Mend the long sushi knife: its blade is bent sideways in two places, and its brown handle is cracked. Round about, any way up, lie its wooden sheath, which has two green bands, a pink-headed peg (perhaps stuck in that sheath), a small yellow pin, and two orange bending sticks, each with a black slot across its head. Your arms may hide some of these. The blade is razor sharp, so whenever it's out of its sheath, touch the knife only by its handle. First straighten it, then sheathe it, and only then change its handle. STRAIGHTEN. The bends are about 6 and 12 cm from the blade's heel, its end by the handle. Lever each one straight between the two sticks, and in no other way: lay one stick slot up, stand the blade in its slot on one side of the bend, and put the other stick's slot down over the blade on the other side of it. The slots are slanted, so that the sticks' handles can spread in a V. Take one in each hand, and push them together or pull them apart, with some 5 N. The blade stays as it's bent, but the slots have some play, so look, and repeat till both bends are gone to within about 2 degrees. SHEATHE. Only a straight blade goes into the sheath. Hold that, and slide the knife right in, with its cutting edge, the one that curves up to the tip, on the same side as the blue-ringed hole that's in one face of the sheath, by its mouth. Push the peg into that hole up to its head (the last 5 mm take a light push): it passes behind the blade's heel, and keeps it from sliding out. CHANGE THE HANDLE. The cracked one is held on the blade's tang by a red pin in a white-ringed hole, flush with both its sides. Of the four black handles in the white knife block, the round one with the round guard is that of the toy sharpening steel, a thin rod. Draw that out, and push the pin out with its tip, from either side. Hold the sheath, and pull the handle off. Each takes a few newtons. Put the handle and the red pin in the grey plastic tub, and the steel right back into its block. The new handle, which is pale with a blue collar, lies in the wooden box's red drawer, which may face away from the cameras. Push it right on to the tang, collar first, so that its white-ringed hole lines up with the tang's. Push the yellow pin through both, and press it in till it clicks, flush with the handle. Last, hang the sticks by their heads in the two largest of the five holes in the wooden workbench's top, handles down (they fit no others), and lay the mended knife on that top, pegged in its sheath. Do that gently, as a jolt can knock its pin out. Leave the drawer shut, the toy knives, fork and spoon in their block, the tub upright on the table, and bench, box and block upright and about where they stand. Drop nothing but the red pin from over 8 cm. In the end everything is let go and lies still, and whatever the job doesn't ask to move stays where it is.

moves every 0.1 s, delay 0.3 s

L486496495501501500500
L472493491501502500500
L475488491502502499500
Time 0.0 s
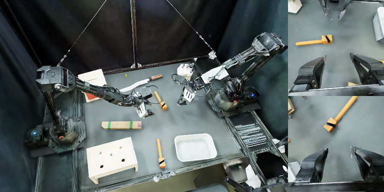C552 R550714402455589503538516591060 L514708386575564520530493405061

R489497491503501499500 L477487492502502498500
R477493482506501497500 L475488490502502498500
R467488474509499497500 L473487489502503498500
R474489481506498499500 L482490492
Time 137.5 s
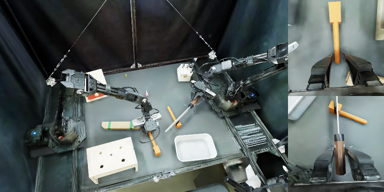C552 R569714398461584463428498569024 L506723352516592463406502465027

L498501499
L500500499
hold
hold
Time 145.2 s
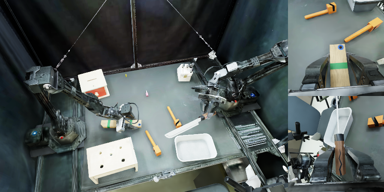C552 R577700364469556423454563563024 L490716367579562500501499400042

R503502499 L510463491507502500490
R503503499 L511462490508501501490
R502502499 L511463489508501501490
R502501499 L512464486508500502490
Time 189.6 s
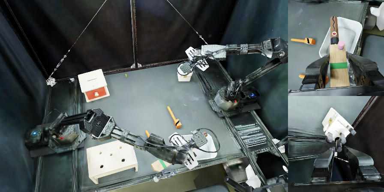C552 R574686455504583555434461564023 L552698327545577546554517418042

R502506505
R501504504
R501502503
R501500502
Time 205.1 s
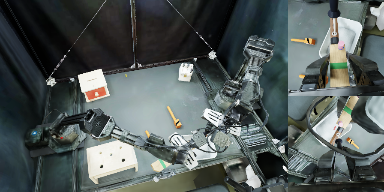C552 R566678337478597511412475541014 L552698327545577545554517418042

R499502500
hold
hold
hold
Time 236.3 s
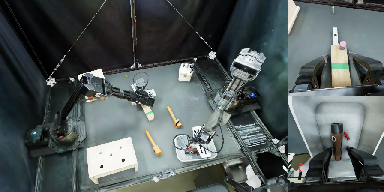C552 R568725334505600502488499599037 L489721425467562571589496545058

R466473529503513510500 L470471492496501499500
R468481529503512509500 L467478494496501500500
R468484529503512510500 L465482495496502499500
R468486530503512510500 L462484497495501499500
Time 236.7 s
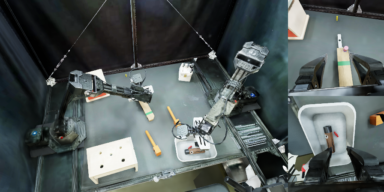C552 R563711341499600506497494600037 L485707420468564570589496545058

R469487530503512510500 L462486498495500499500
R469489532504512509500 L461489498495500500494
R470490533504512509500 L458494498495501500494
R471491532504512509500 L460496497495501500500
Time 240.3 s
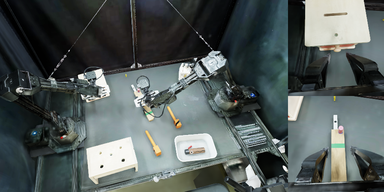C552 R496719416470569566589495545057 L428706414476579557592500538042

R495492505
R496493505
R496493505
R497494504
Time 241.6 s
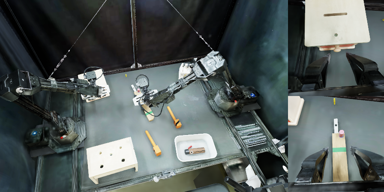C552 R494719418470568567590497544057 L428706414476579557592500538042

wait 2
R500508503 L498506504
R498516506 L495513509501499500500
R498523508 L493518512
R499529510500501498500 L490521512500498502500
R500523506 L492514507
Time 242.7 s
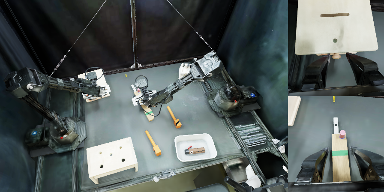C552 R493724421470568567590498543057 L427712419475578557592500540042

R501509499 L496502498
R501506499 L497502498500500500466
R501504499 L498501498500500500466
R501502500 L499500499500500500479
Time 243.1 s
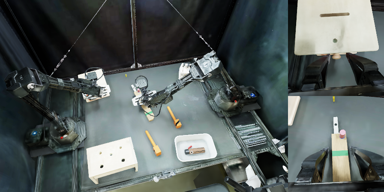C552 R493725421470568567590498543057 L427712419475578557592500540042

L500500499500500500485
L499500499500500500485
L499500500500500500485
R500500500500500500467
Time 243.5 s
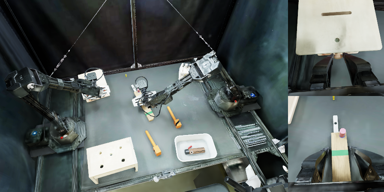C552 R493726421470568567590497543057 L426712419475578557592501540023

R500501499500499500467
R501501500500500500480
R500500500500500500484
R501501500500500500484
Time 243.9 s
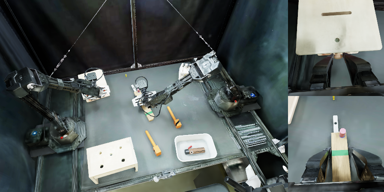C552 R493726421470568567590497543044 L426712419475578557592501540023

R501501500500500500484
hold
hold
hold
hold
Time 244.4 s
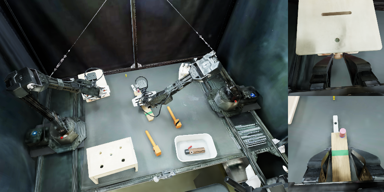C552 R493726421470568567590498543042 L426712419475578557592501540023

L503500492
L507500484
R501491500 L509500478
R501482500 L509500476
R500474500 L509499476
R499468500 L509500476
R497474499 L510500476
R496481500 L509500476
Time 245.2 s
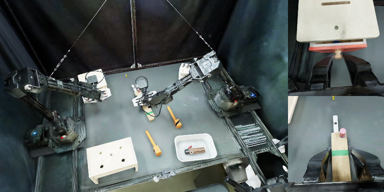C552 R493725421471568567590497543042 L428712413475578557592501540023

R496487500 L509500475
R495487500 L509500476
R495487499 L510500476
R495487499 L511500476
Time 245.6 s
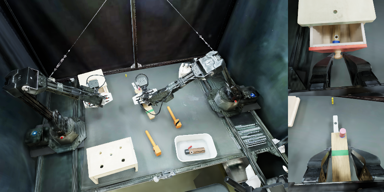C552 R494720421472568567590496543042 L432712404475578557592501540023

R495489500 L508500484
R497493499 L504500492
R498497500 L503500497
R499498500 L503500498
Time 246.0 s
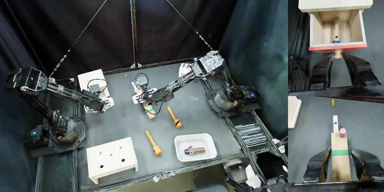C552 R494719421471568567590497543042 L434712397475578557592501539023

L503500498
L503500498
L502500498500499500516
L501500499500500500516
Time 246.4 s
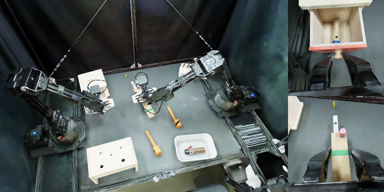C552 R493717421470568567590498543042 L435712396475578557592501539023

L502500499500501500512
L502499500
L502499500
hold
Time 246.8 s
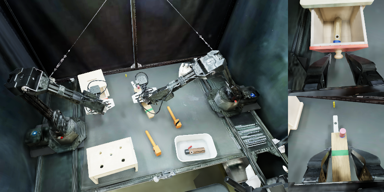C552 R493717421470568567590498543042 L434713395474578556591501541037

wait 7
L503486495
L505472491
L503475491
L499472496494499498500
L498467501490499496500
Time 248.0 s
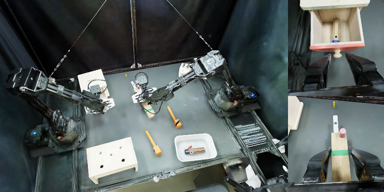C552 R493717421470568567590498543042 L436710395475578557592501539038

L497474503492497496500
L494479511489496494500
L492481518484497493500
L489487528483496492495
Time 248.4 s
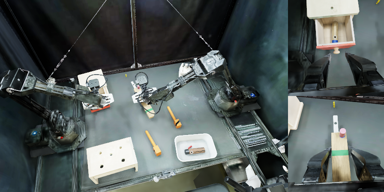C552 R493717421470568567590498543042 L437699393478583552593501537038

L488496529485496493495
L492502525488497493500
L495502515493497495500
L497503512494497497500
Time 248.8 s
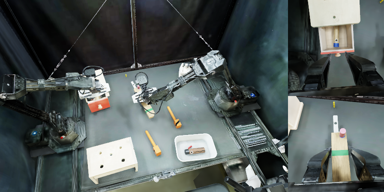C552 R493717421470568567590498543042 L433694400483592536593502537035

L498504512494499497500
L496504514494498497500
L496503513496497497500
L498503510497497498500
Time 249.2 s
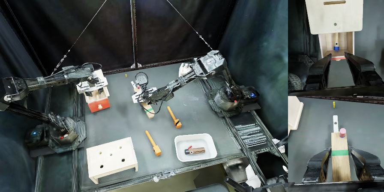C552 R493717421470568567590498543042 L431694405487595528593501538033

L498503509497498498500
L498502509497498498500
L498502510497498498500
L499501509497498498500
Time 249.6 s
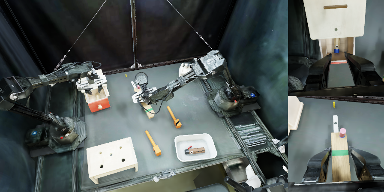C552 R493717421470568567590498543042 L429696409489597522592501538033

L499501506498498498500
L500501504
L500501503
L500501503
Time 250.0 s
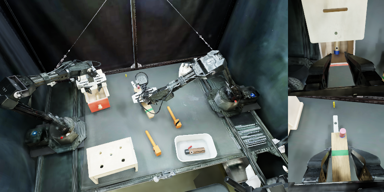C552 R493717421470568567590498543042 L429696411491598518592502538033

L500501503
L500500503
hold
hold
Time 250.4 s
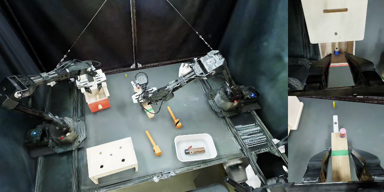C552 R493717421470568567590498543042 L429696411491598518592501539033

hold
hold
hold
hold
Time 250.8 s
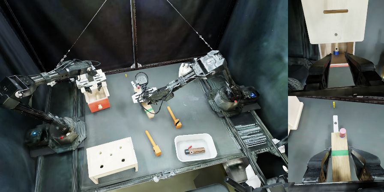C552 R493717421470568567590498543042 L429696412492598518592501540033

L501505496499501500500
L502510492498502500500
L502513489497503500500
L501516485496504500500
L501511488497504501500
L500507491498503501500
L499514494
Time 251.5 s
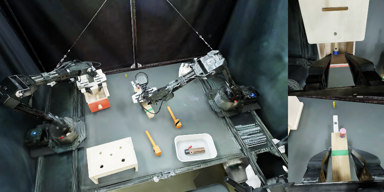C552 R493717421470568567590498543042 L429698411493598517592500539033

L498521497
L497526499
L496527499
L495527499
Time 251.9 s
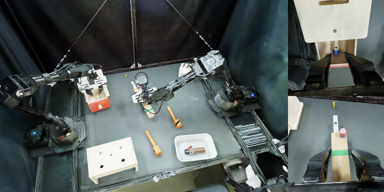C552 R493717421470568567590498543042 L430701410494599515593500537033

L495527499
L494527500
L494526500
L494526500
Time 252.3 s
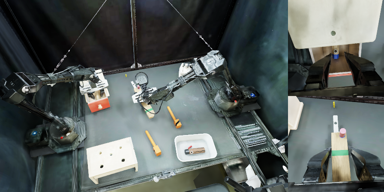C552 R493717421470568567590498543042 L430710410494599515593500536033

L494526499
L494518497
L496512495
L500500500500500500500
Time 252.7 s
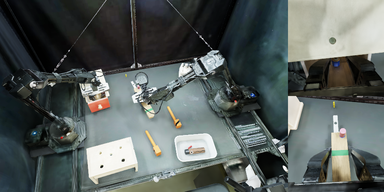C552 R493717421470568567590498543042 L430717412494599516593500536033

L500500500
L500499498
L500501497
L500501497
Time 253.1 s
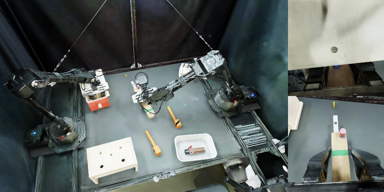C552 R493717421470568567590498543042 L429718414494598517593500536033

L498500496
L496499495
L496499495
L496500496
L496503496
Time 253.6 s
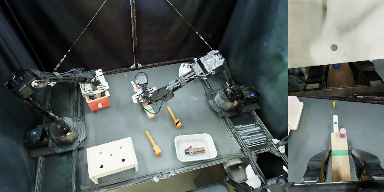C552 R493717421470568567590498543042 L429718414494598517593500536033

L496506496
L496509495
L496511495
L500500500500500500500
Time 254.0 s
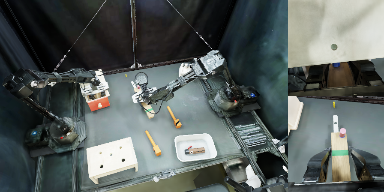C552 R493717421470568567590498543042 L429717414495598517593499536033

L500500500
L499500499
hold
L499501498
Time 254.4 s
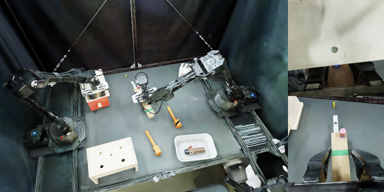C552 R493717421470568567590498543042 L429717415495598518593498536033

L499498498
L498495496
L497494496
L496494497
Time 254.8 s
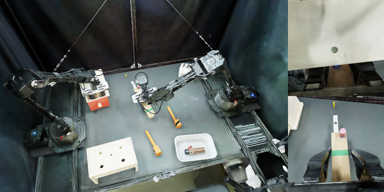C552 R493717421470568567590498543042 L429717415495598518593498536033

L497496498501500500492
L498498498500500500492
L498499497
L498500497
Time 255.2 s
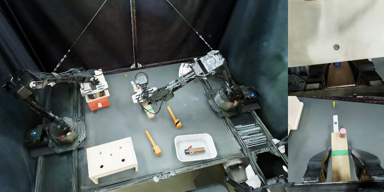C552 R493717421470568567590498543042 L428716414495598518593499536033

L498500498
L498499498
L498500498
L498500498
L499501498
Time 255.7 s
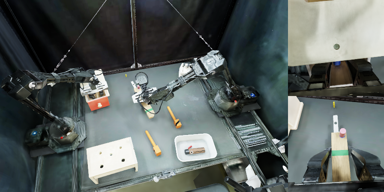C552 R493717421470568567590498543042 L428716414495598518593498536026

hold
L499501499
hold
hold
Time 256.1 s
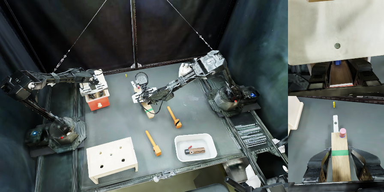C552 R493717421470568567590498543042 L428715414495598518593498536026

L499501500499499502505
L499501500498499503505
hold
L502498503
L504500503
L503503504
L503506503
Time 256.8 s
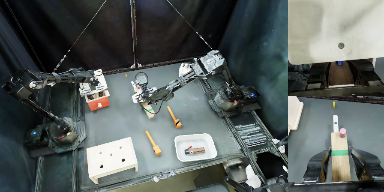C552 R493717421470568567590498543042 L427716413492598515593502537030

L502507502
L502507501
L501508499
L500509499
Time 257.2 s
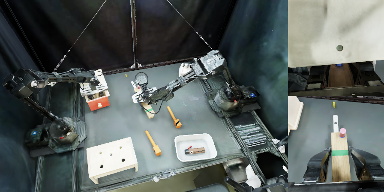C552 R493717421470568567590498543042 L427717414492598516593502537030

L500509498
L500506498
L500504497
L499503497
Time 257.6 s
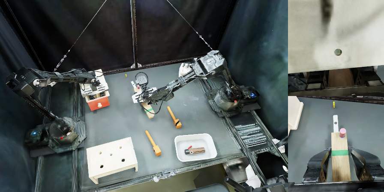C552 R493717421470568567590498543042 L428720414492598516593501537030

L499502497
L499502498
L500502498
L499501498
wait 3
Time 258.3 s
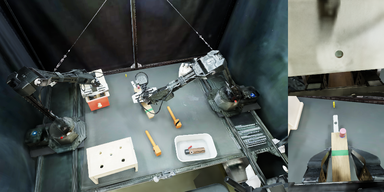C552 R493717421470568567590498543042 L427721414492598516593501537030

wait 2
L501500499500500500470
L500500500500501500470
L500500500500501500475
L501500500500500500475
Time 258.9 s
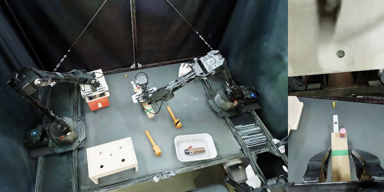C552 R493717421470568567590498543042 L427721414492598516593502537028

L501500500500500500475
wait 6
L501497498
L501495495
L502494493
L504494491
L504495490
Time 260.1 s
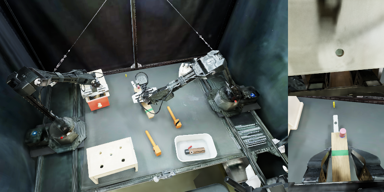C552 R493717421470568567590498543042 L427721413492598516593502536026

L504495489
L502497492
L500499495
L499493500499499499490
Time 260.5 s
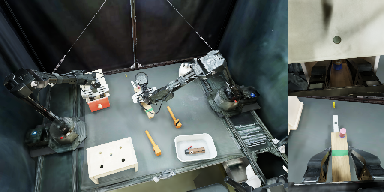C552 R493717421470568567590498543042 L429719411492598516593502536026

L498487503498498499490
L498481505496498498490
L498478509494498497490
L499477508490498495490
